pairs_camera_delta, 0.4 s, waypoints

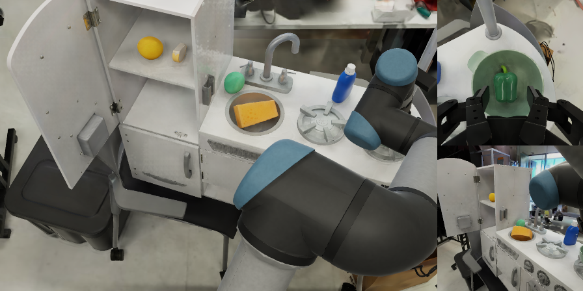R 427 -66 1189, 30 30 91, 66 62 -42, 52. Camera 1138, 0 -57 -82

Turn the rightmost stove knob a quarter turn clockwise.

position x=-9 y=-9 z=-25 rotation rx=+0.2 ry=+0.3 rz=-0.5 grip=-24
